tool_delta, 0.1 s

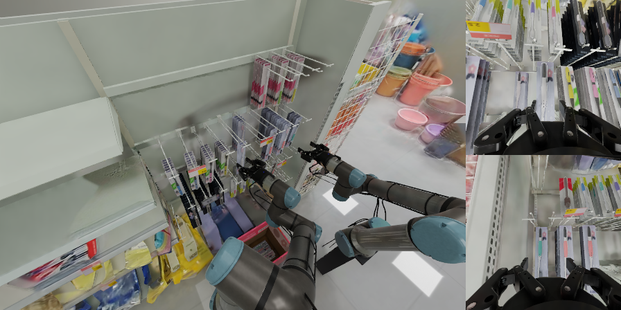R 395 727 724, -49 18 85, -86 0 -50, 87. L 51 721 600, -62 17 77, -78 0 -63, 56. Camera 1690, 0 74 67, 100 0 0

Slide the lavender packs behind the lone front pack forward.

R500500500500500500501 L504502480500500500501
